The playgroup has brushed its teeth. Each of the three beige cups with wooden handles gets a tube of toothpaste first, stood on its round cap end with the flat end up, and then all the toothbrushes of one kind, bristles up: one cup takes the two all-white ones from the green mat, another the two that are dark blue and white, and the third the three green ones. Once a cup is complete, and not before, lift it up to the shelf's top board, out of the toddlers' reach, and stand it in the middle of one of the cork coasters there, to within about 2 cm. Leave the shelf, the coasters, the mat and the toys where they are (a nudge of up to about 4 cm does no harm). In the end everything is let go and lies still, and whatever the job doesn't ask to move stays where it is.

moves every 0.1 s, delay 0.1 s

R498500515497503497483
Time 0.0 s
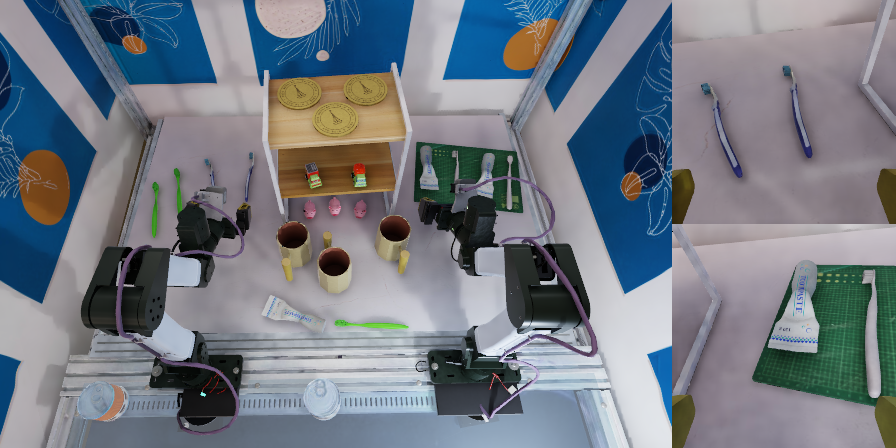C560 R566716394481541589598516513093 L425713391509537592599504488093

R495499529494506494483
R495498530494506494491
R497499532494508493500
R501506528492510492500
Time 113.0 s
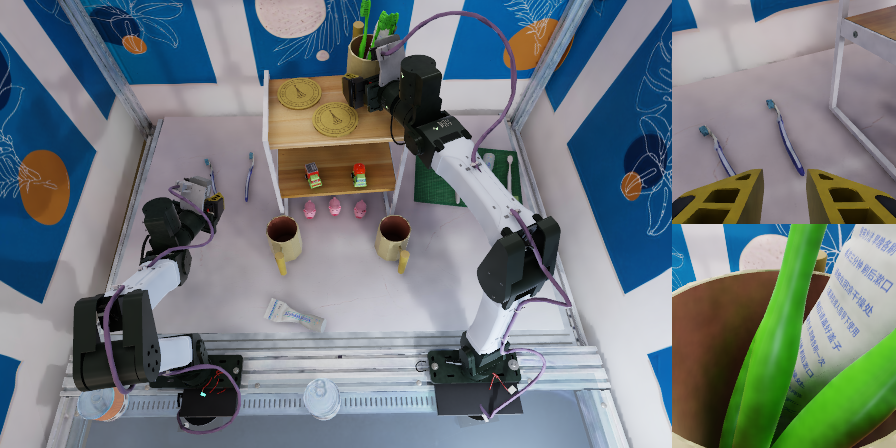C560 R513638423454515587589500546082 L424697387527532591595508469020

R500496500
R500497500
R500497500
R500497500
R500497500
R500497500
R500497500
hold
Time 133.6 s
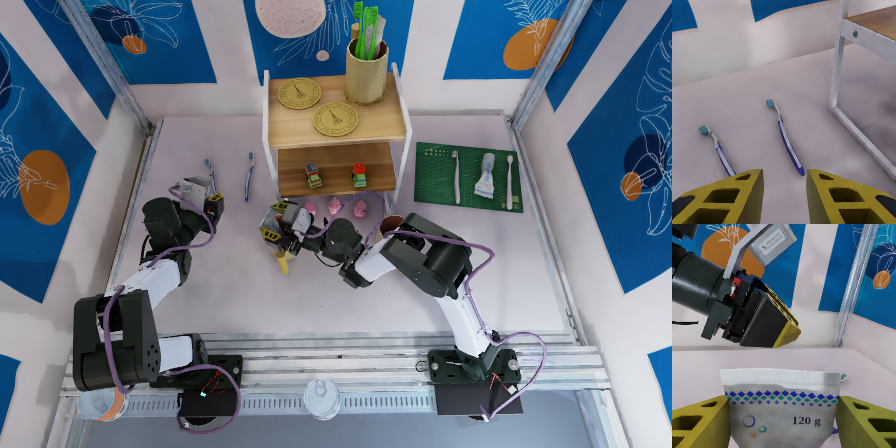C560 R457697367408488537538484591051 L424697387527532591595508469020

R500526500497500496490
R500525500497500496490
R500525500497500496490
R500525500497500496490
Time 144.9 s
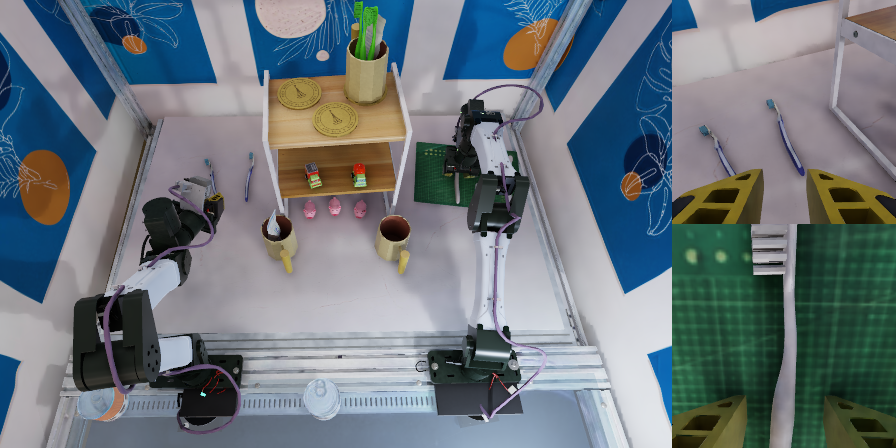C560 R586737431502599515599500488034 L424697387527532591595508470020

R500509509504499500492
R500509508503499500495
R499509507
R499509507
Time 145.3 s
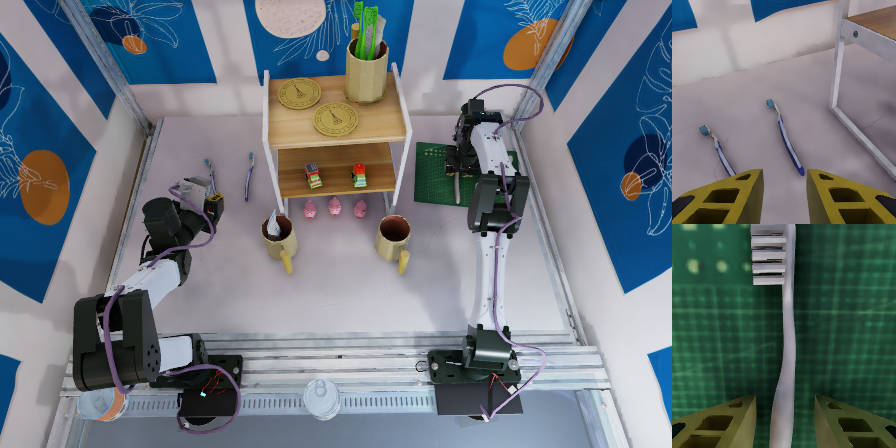C560 R586737431502599516599500488027 L424697387527532591595508470020

R499509507
R499509507502499500473
R499509507502499500473
R500509505502499500491
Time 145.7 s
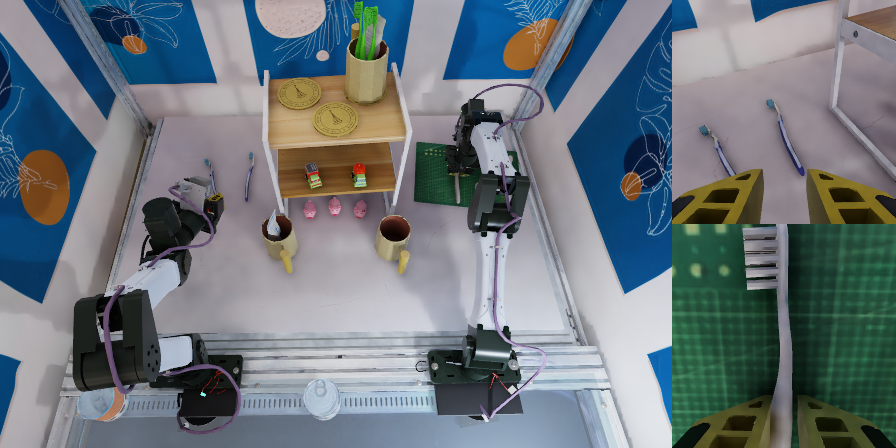C560 R586737432501599517599501488010 L424697387527532591595508470020

R500509505502499500491
R500509505502499500491
R500495505
R500482505
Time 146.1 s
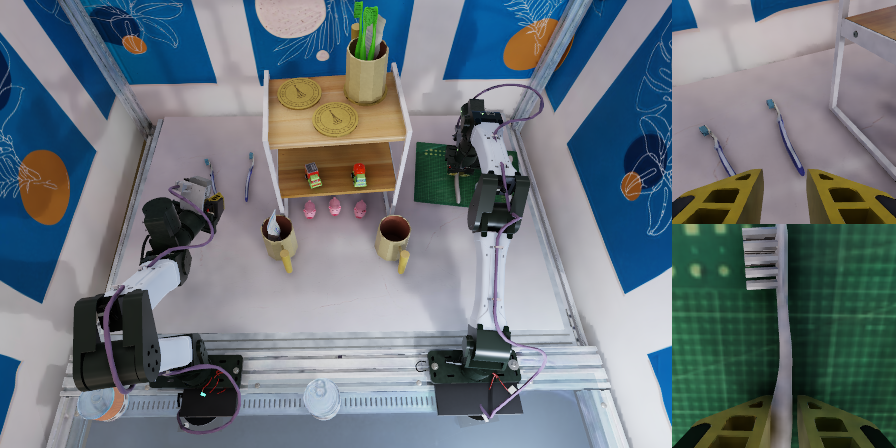C560 R586737432501599517599501488010 L424697387527532591595508470020

R500482505
R500483503
R499487496
R499489496
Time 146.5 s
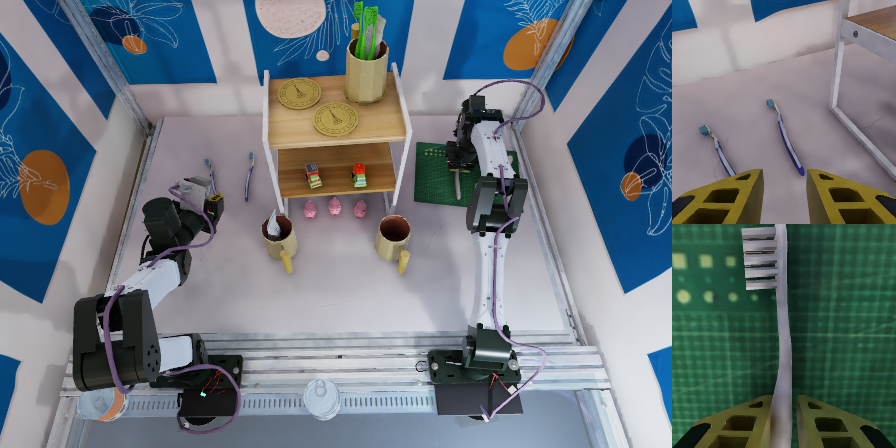C560 R586735434502598519599501488010 L424697387527532591595508470020

R499490497
R499490497
R499491498
R499493498
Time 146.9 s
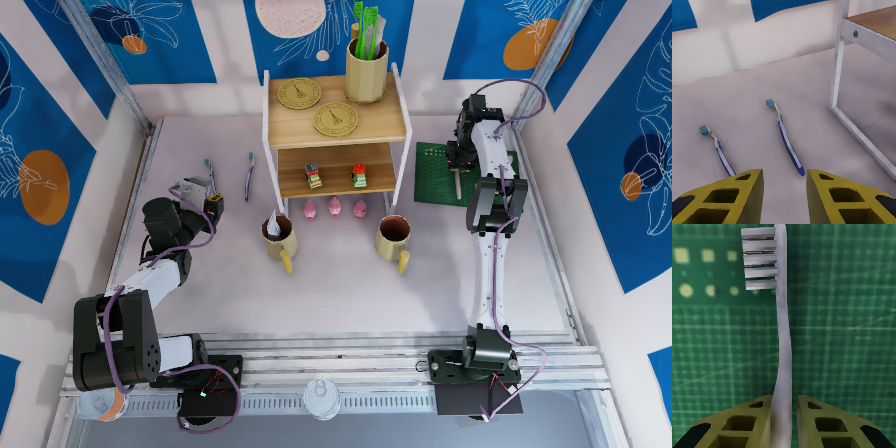C560 R586734434502598518599501488010 L424697387527532591595508470020

R499493500
R500493501
R500493502
R500494502
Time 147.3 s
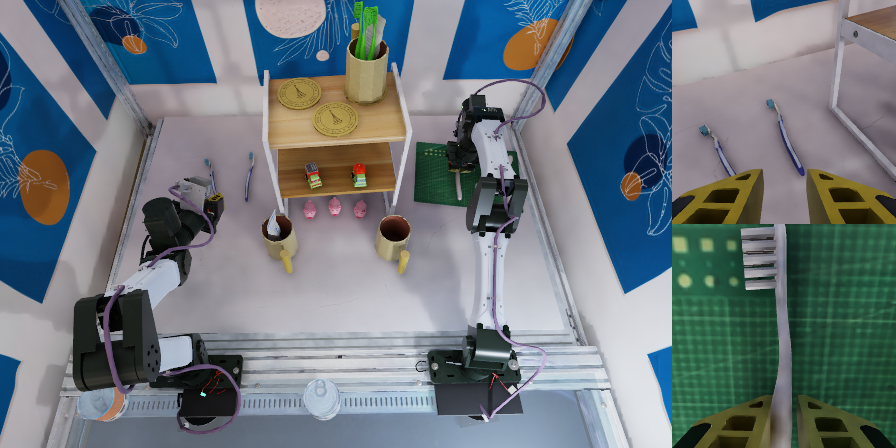C560 R586734433502598517599501488010 L424697387527532591595508470020

R500495502
R500495502
R500495502
R500495502
R500495502
R500495502
R500495502
R500495502
R500496502
R500497500
hold
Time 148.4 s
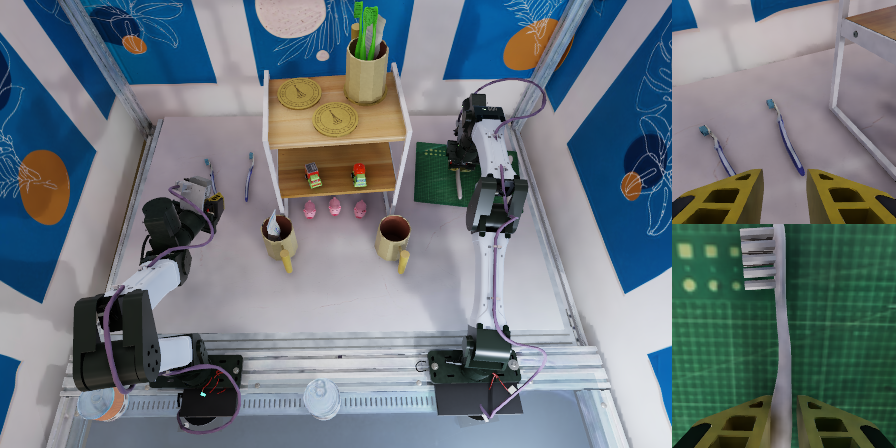C560 R586733433502598518599501488010 L424697387527532591595508470020

hold
R496478494501498502491
R493458489502495504491
R489440482504492506491
R487432477504490507491
R486435471503489508491
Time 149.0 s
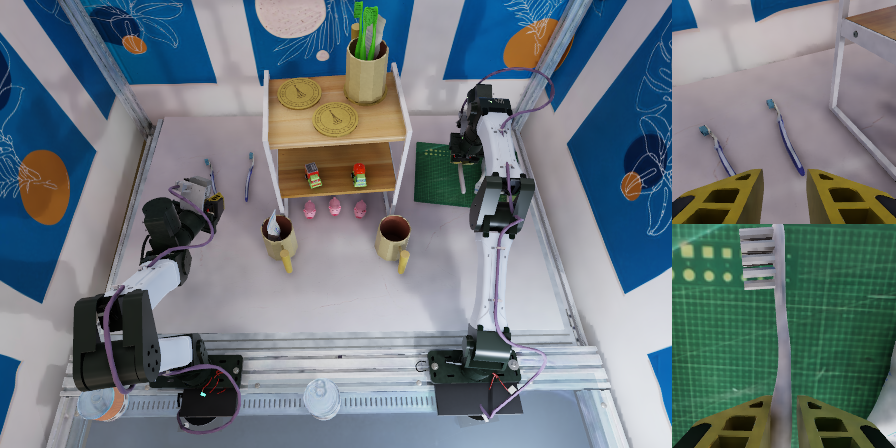C560 R584717430498597524600504494010 L424697387527532591595508470020

R485442470502488508491
R483451465500487509491
R481453463500487509491
R478453462502487509491
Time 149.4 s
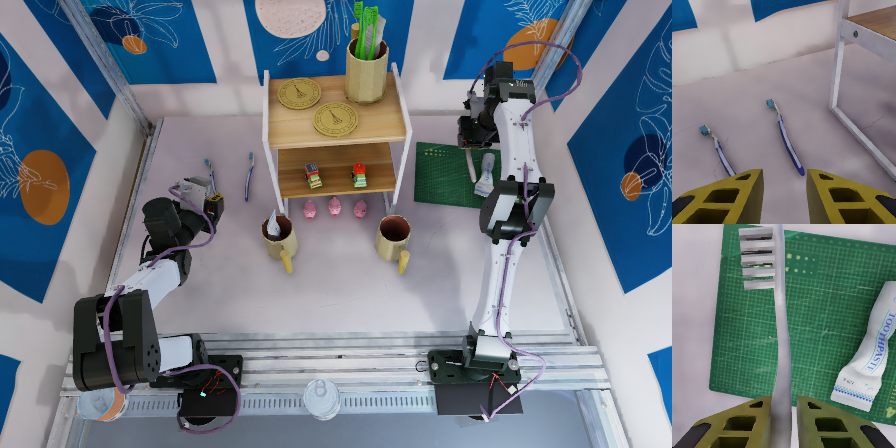C560 R581695422489595530599510505010 L424697387527532591595508470020

R477451462503488509491
R474450462505488510491
R472451463506488510491
R469455462507488510491
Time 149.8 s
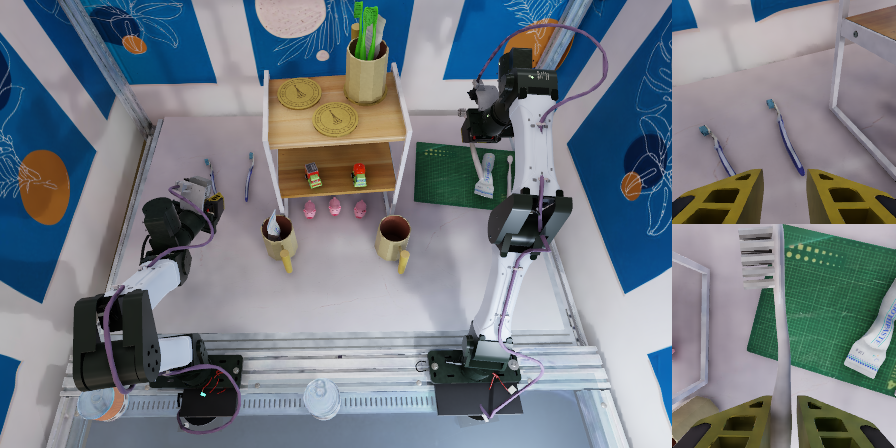C560 R575675411479591537597516516010 L424697387527532591595508470020

R466456463507488510491
R463458463509488511491
R458459464510487511491
R454462463511486511491
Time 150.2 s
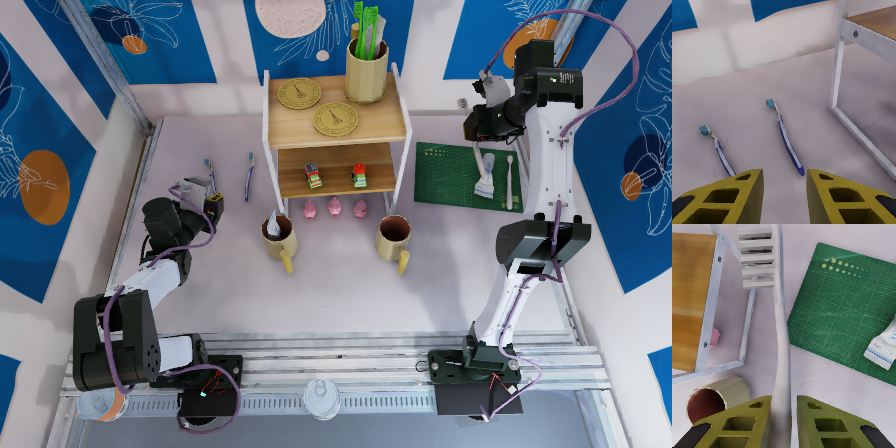C560 R568658397469584544594521526010 L424697387527532591595508470020

R452461467514486512491
R454469474515487511491
R457474482515488511491
R460477489515490511491
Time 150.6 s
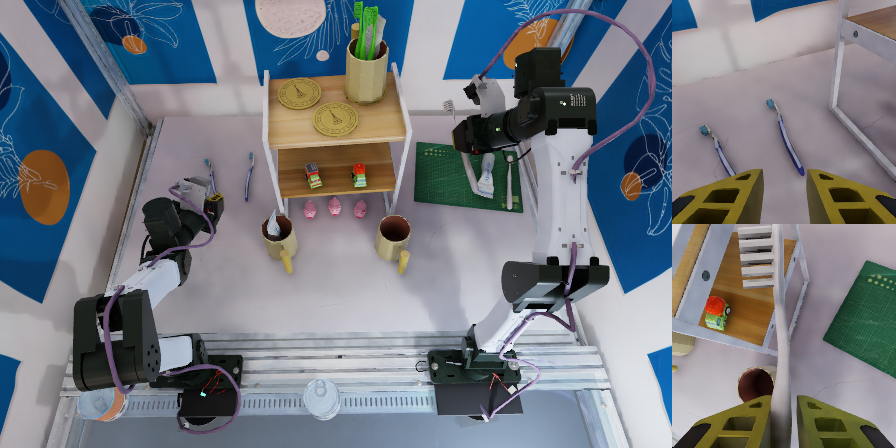C560 R555647382457575550588523541010 L424697387527532591595508470020

R459480493515490512491
R456482494516490513491
R459483496516490512491
R456485499517490513491
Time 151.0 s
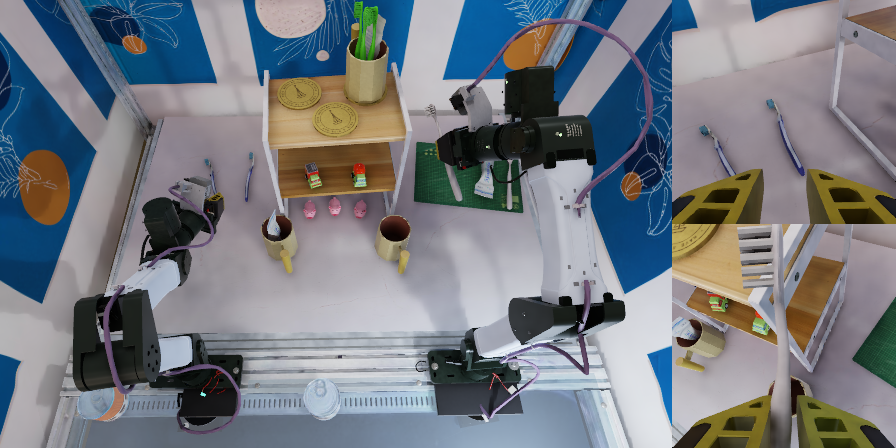C560 R544643374446566553581524553010 L424697387527532591595508470020

R454487501518489513491
R457490504516490512491
R456491507517490513491
R453492508518490513491
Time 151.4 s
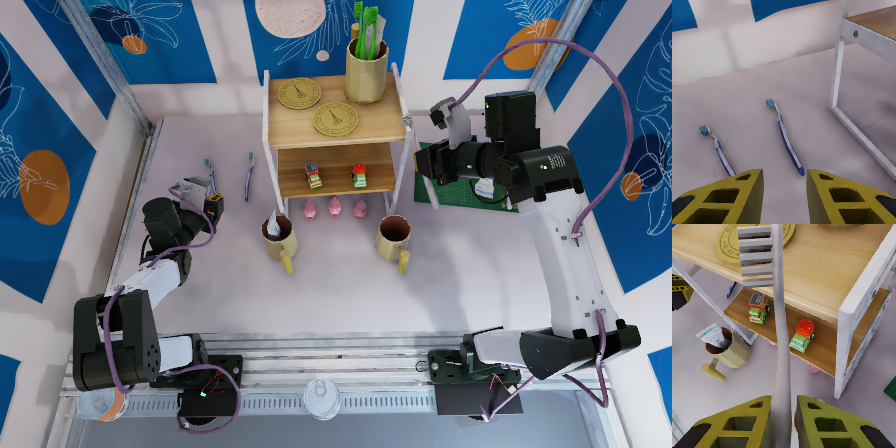C560 R533643370436554554574523564010 L424697387527532591595508470020

R453495507517490513491
R452494508517490513491
R453494510517492513491
R453496510517492513491
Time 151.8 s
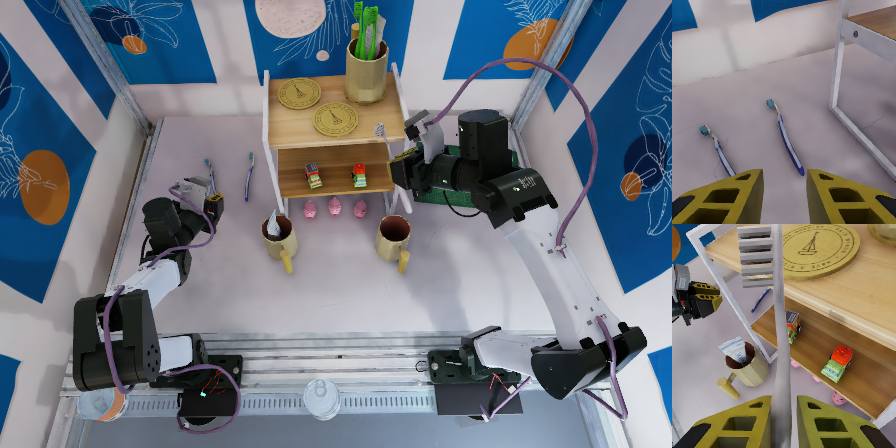C560 R520648368426544551563521575010 L424697387527532591595508470020

R453498510517493513491
R453498510517494514491
R453497509517495514491
R452497508517495514491
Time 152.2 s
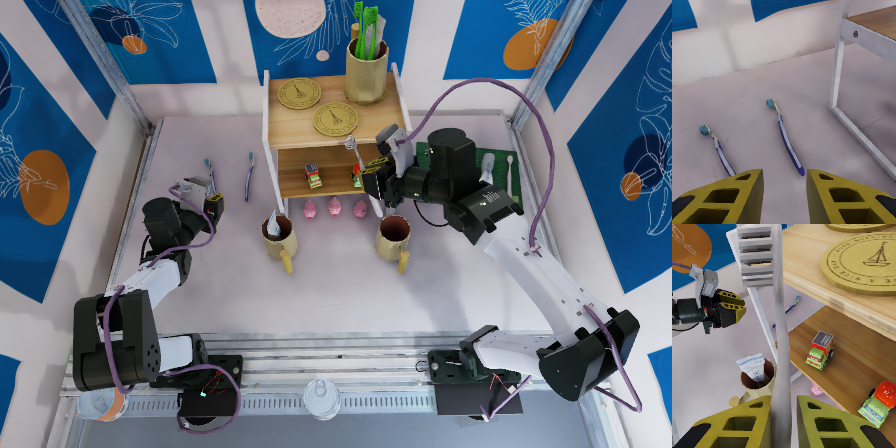C560 R507653366417533546553518583010 L424697387527532591595508470020

R452500510516495514491
R451506511514496513491
R464504512510498510491
R464504509510498511491
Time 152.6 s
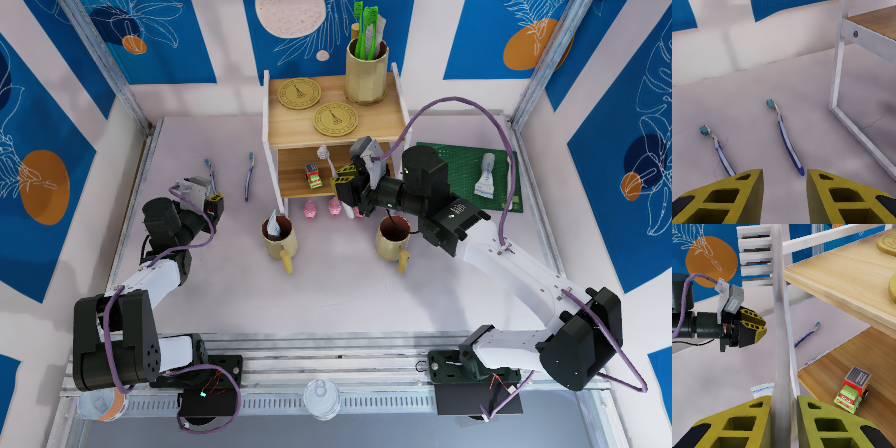C560 R494657366412522542545513588010 L424697387527532591595508470020

R462503508511498512491
R454510505512496512491
R464511506508498510491
R465509507509498510491
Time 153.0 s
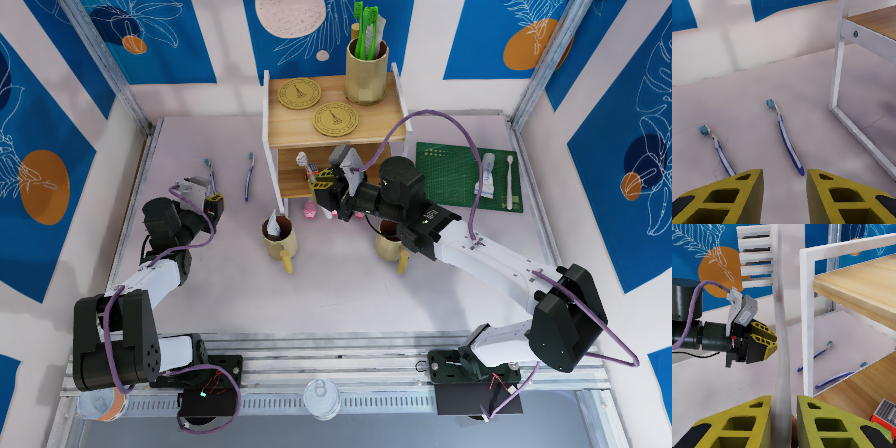C560 R483661366409514539540509591010 L424697387527532591595508470020

R465505507510498512491
R461507506510498512491
R465510505509498510491
R472506505508499510491
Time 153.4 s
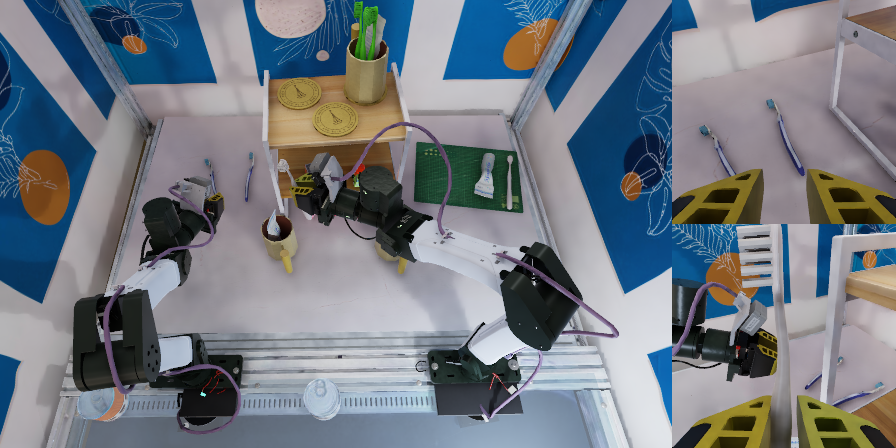C560 R473665366407507536536505593010 L423697387527532591595508470020

R477502506508499510491
R480500506507499509491
R481500505507499508491
R483498504506499508491
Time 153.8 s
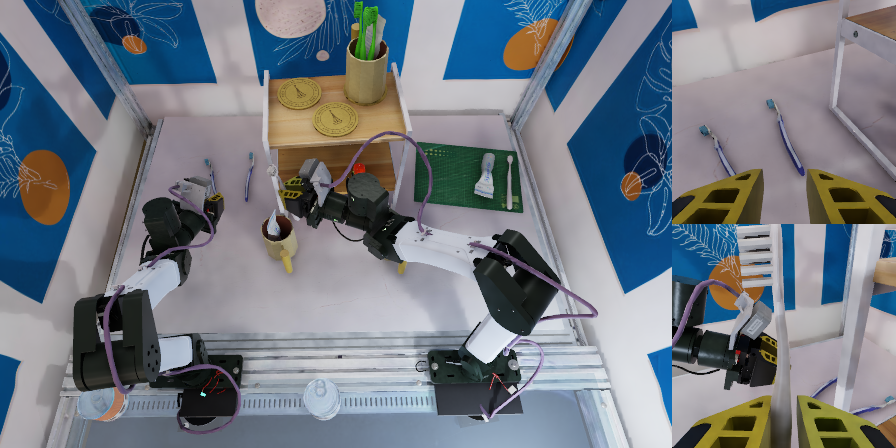C560 R469668368406502535535504594010 L423697387527532591595508470020

R483496503506499508491
R483495503506499508491
R483495503506499508491
R484496503506499507491
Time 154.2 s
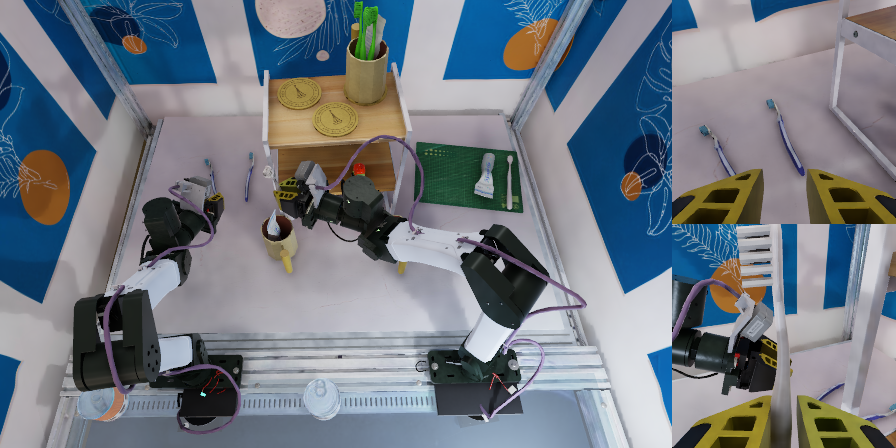C560 R466669368406499534534502594010 L423697387527532591595508470020

R487497502505500506491
R489496501504500506491
R490495501504500505491
R491496502504500505491
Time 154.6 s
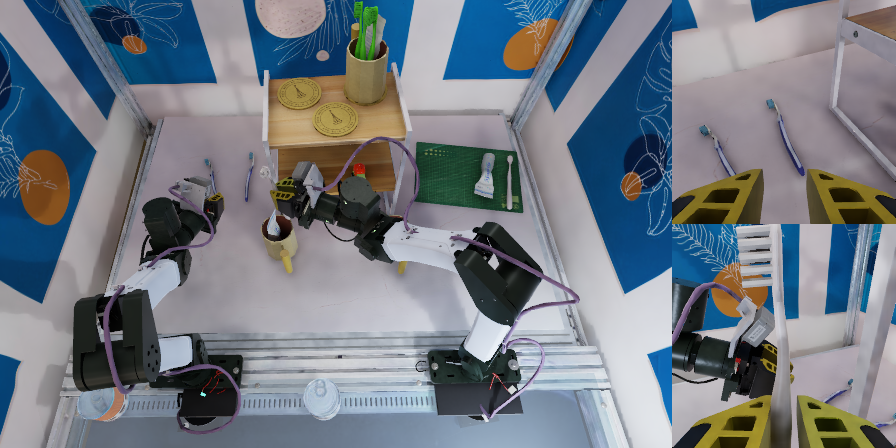C560 R465669368406497533533502594010 L423697387527532591595508470020

R491498502503500504491
R492498502503500504491
R493499502503501504491
R496495501503501504491
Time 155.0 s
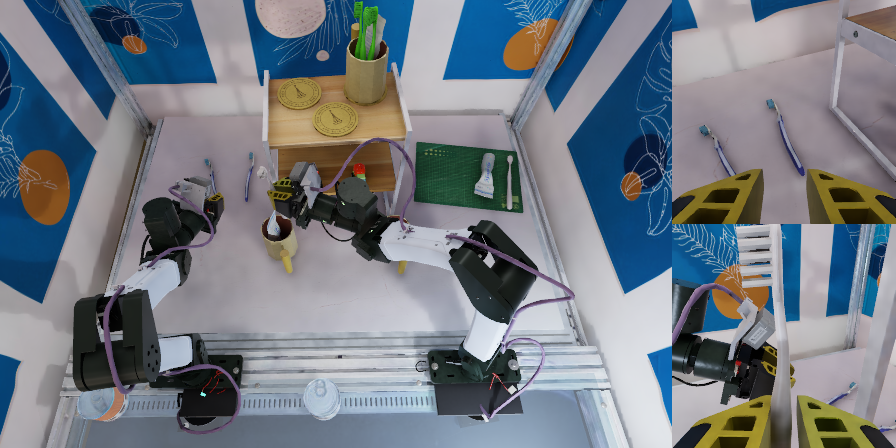C560 R463670369406496533533501594010 L423697387527532591595508470020

R499492501503501503491
R501492501502500502491
R501496501
hold
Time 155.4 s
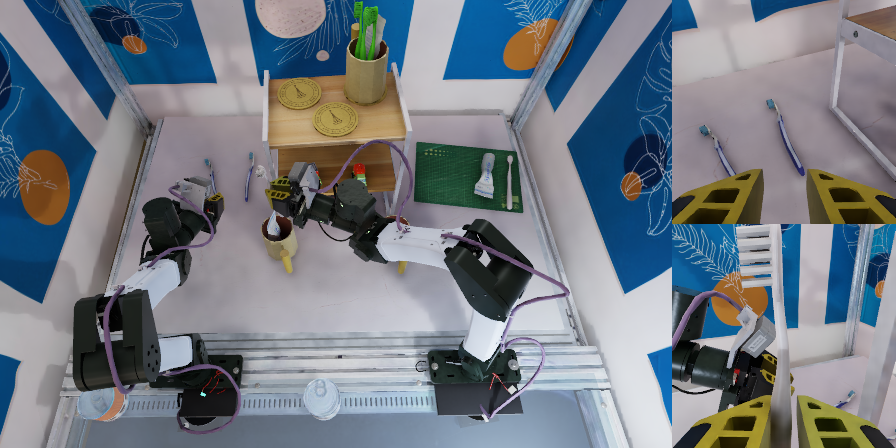C560 R463668369406492533533500594010 L423697387527532591595508470020

hold
R501502500
R501502500
R501502500
R501502500
R500502499
R500502499
R500502499
R500502499
R500502499
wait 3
R499512501496501502491
R499521501493501505491
R497531501494501505491
R496540501495501504491
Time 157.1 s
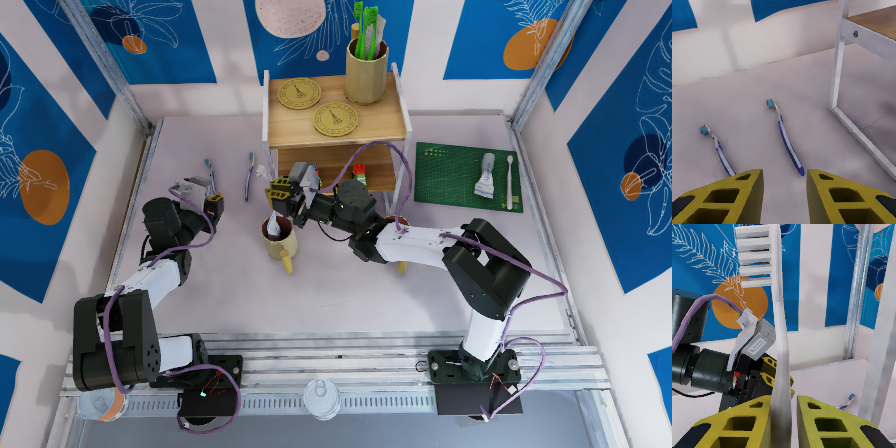C560 R462671369406491533533502594010 L423697387527532591595508470020

R497541500496501503491
R500537498498501504491
R503536496499501505491
R504538496499501505491
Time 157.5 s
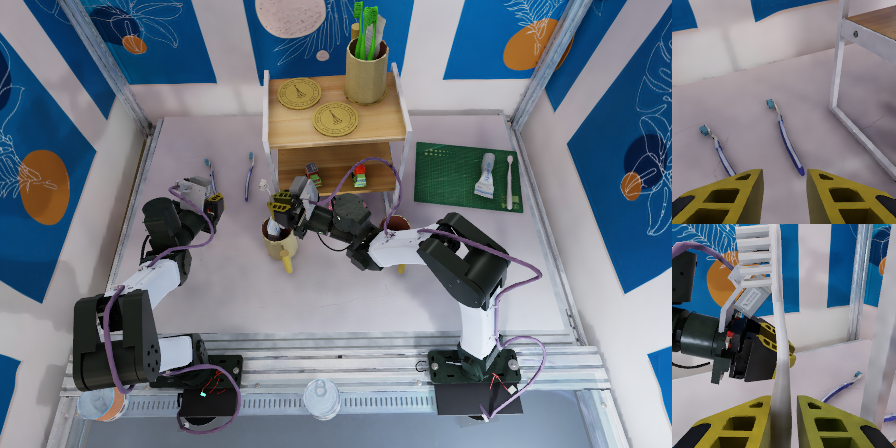C560 R462687369406493534533504594010 L423697387527532591595508470020

R504529496499501505491
R504525497499501504491
R504519497500501504491
R503520498499501504491
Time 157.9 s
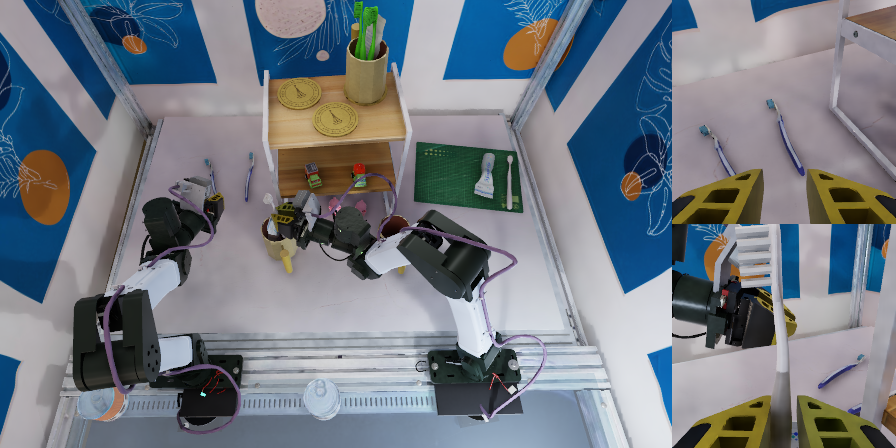C560 R462694369406493534533504594010 L423697387527532591595508470020

R504521498498501503491
R503520498498501502491
R504517497498501502491
R503515498498501502491
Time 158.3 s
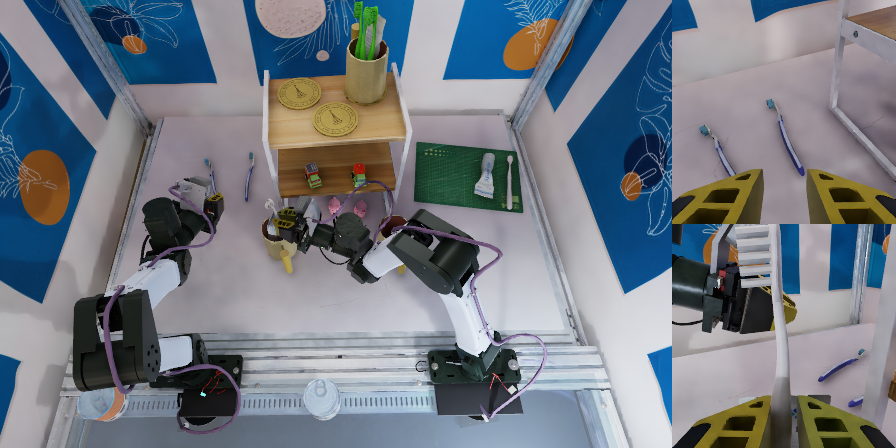C560 R462699369406493534533504594010 L423697387527532591595508470020

R503515498497501501491
R503516498497501501491
R503516498497501501491
R503517498497501500491
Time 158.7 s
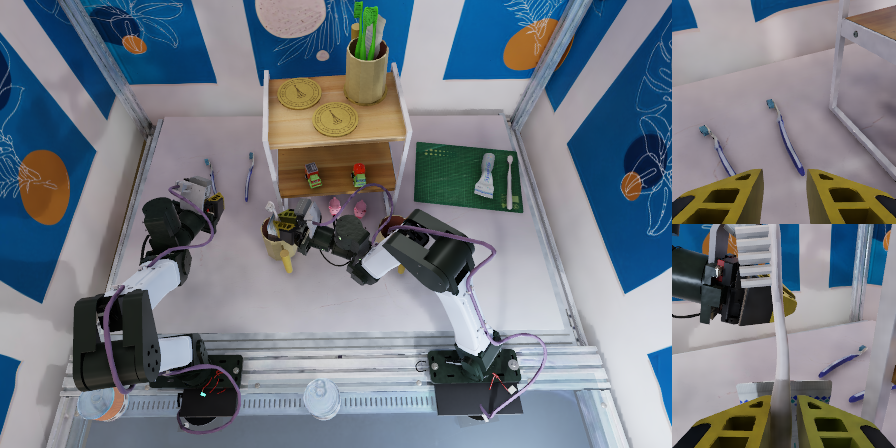C560 R462702369406493534533504594010 L423697387527532591595508470020

R503515498497501500491
R504511498497501501491
R504509498497501501491
R504509498497501501491
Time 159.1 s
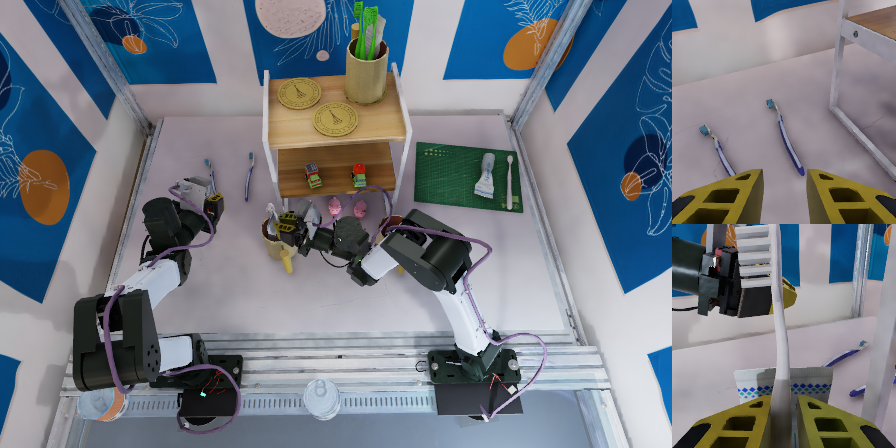C560 R462703369406494534533505594010 L423697387527532591595508470020

R504509498497501501491
R504509498497501501491
R503508498
R502504499
R500500500
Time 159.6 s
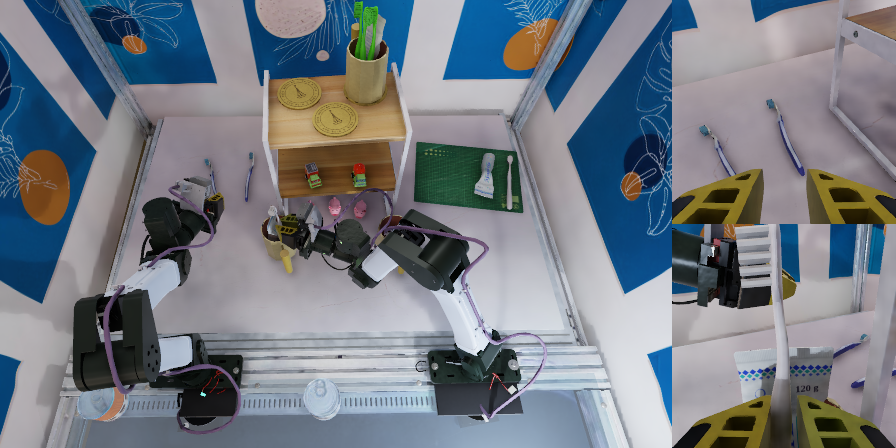C560 R463706368406495534534507594010 L423697387527532591595508470020

hold
hold
hold
R499501499500500500516
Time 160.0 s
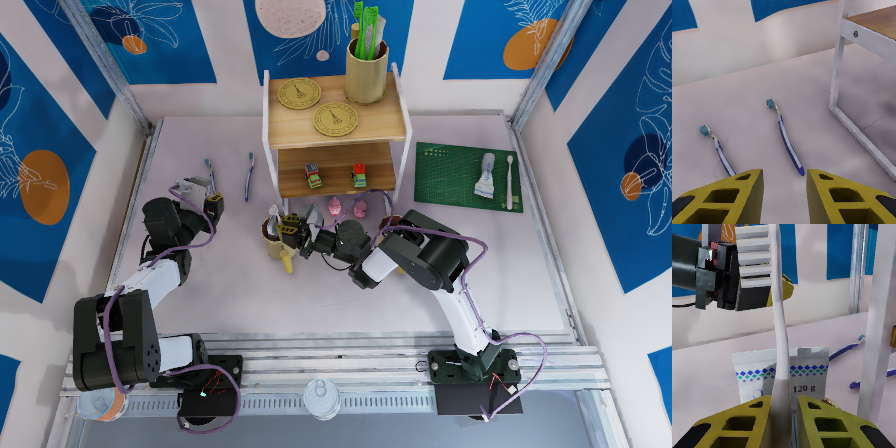C560 R463705369407494535535508594010 L423697387527532591595508470020

R499501499500500500516
R499500499500500500513
hold
hold
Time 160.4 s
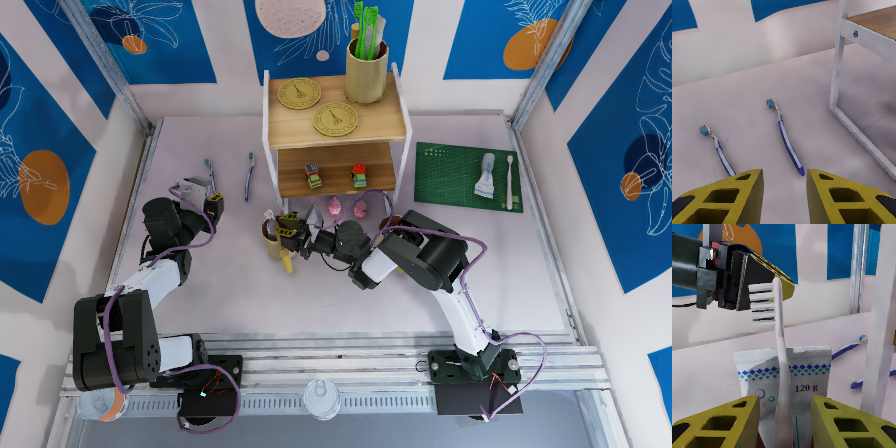C560 R463705368407494535535508594025 L423697387527532591595508470020

hold
R514496495
R527493490
R529490490
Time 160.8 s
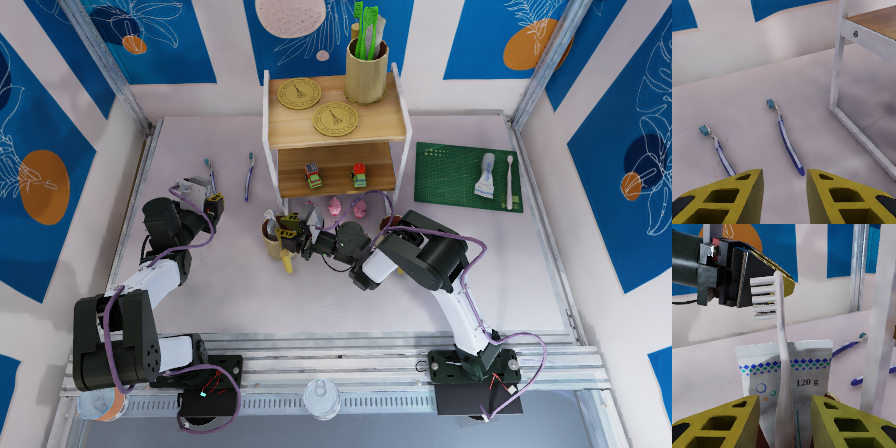C560 R466708366407495535535508593025 L423697387527532591595508470020

R533478493501501500500
R537467498501504500500
R542461498501505500500
R529467499502504500500
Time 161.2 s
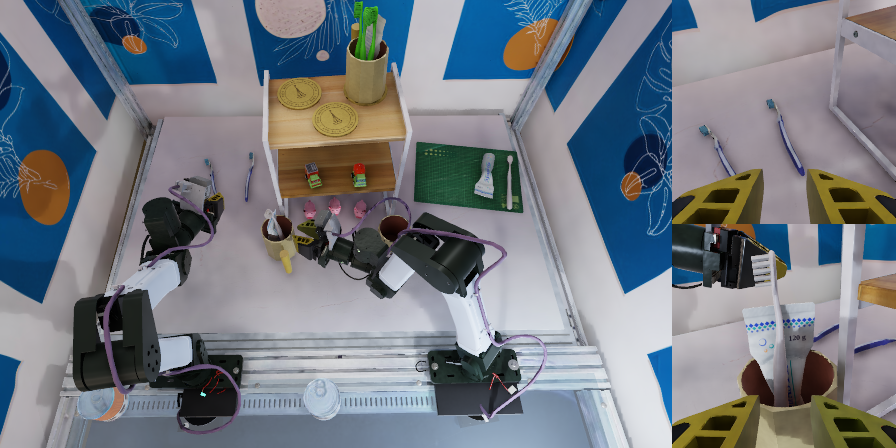C560 R477704364408498540539509591025 L423697387527532591595508470020

R531481501500504498515
R536494502498505496515
R546496503497507495508
R534491503499505497500
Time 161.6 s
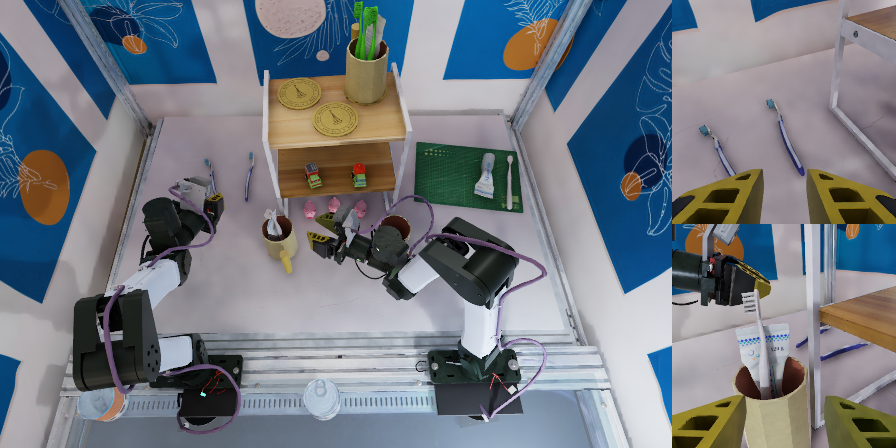C560 R488700365411500546546510588039 L423697387527532591595508470020

R532490502500505498500
R535494501499505497500
R544498501498507497500
R534495501500504498500
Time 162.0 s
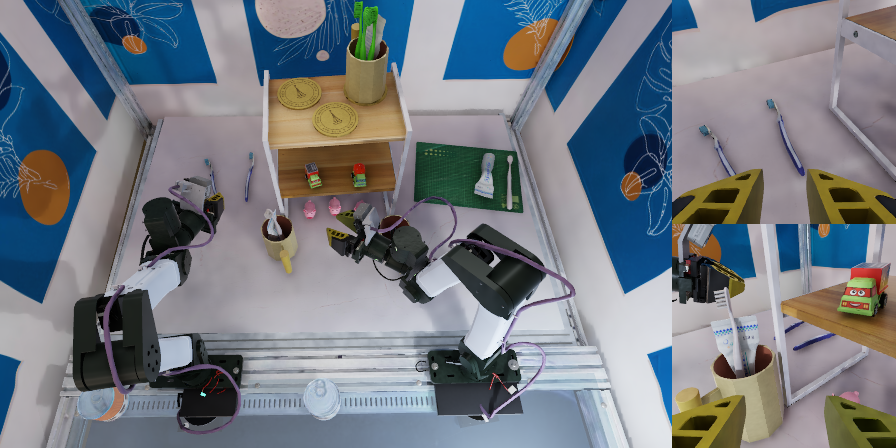C560 R500699366416502554554510584039 L423697387527532591595508470020

R532496500500504498500
R534499500499504498500
R543500500499507497500
R532498500500504498500
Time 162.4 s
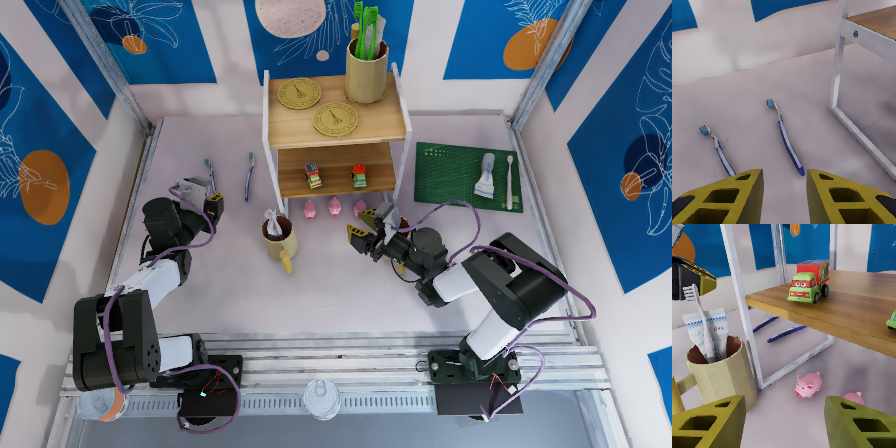C560 R512699368421503562562511578039 L423697387527532591595508470020

R530499500499504498500
R532502502499505498500
R541504504498508497500
R530502502499505498500
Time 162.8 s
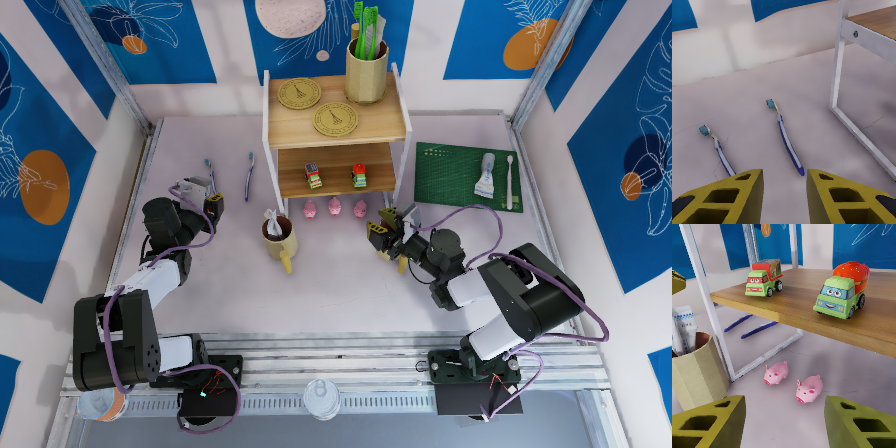C560 R524700371428505569569511571039 L423697387527532591595508470020

R528502505498505498500
R530503508497506498500
R538505512497509497500
R528503507498506498500
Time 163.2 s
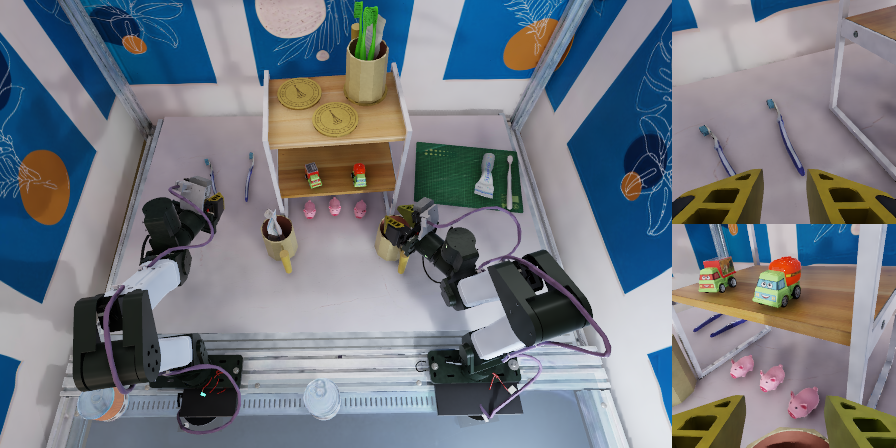C560 R535700375437506577577512562039 L423697387527532591595508470020

R524504509497505497500
R525504513496505497500
R532504521495508497500
R524500518497505498500
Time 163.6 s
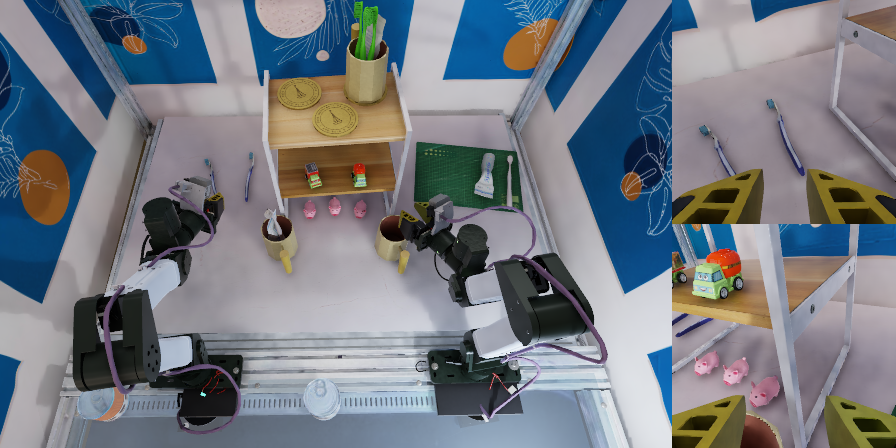C560 R544703380446511583584514553039 L423697387527532591595508470020

R520499521497504497500
R522504524495505497500
R528507531493507497500
R521506523494505497500
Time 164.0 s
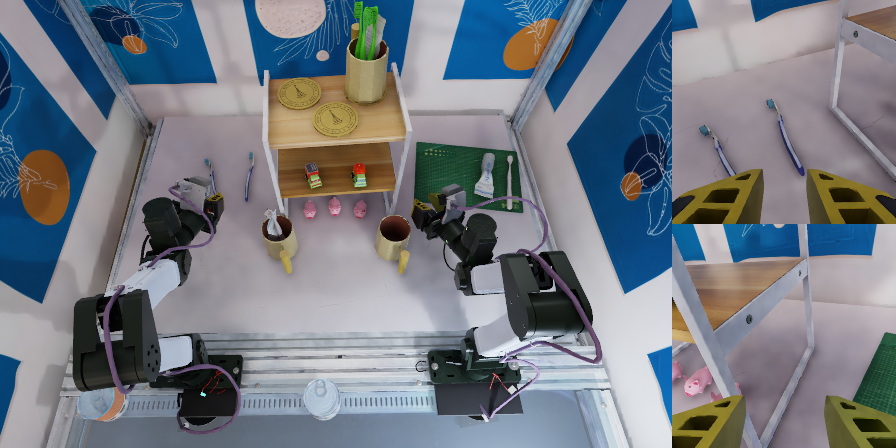C560 R552702388453513587588515545039 L423697387527532591595508470020

R521507523494505497500
R523508526493505496500
R530509533492508496500
R523506525493506496500
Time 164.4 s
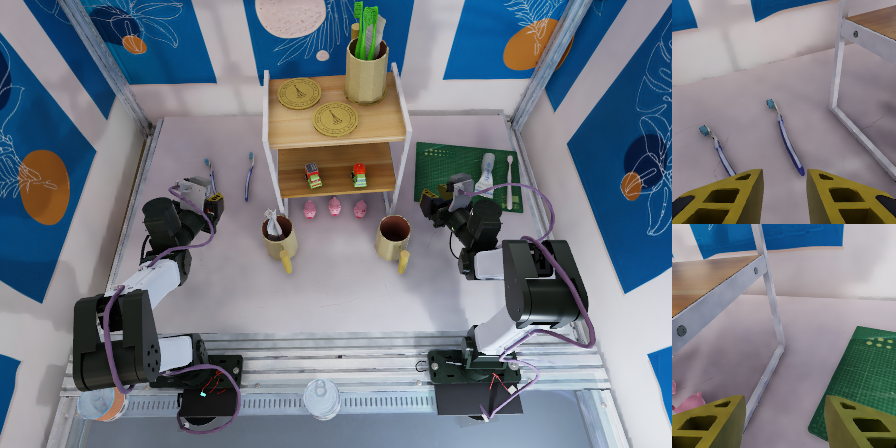C560 R560704398460519590591517537039 L423697387527532591595508470020

R523509524492506496500
R525511527491507496500
R531513534489509495500
R525510525491507496500
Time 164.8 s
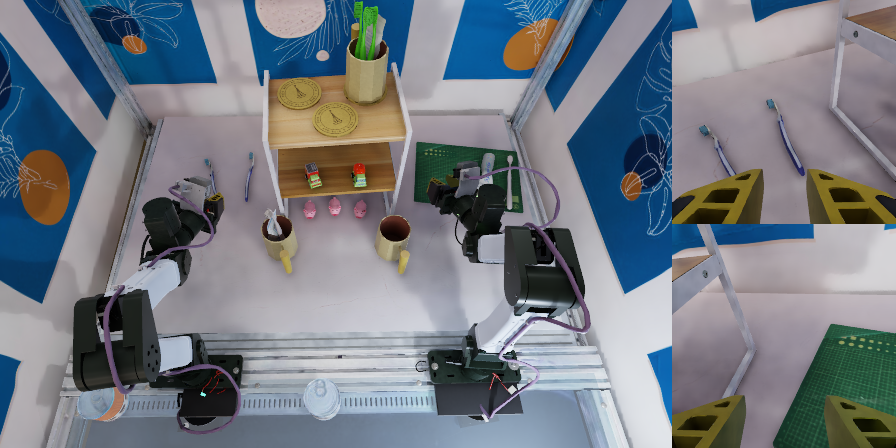C560 R565706406466525591594518530039 L423697387527532591595508470020

R525512523490507495500
R527516525488507495500
R532517532486509494500
R526513522489507495500
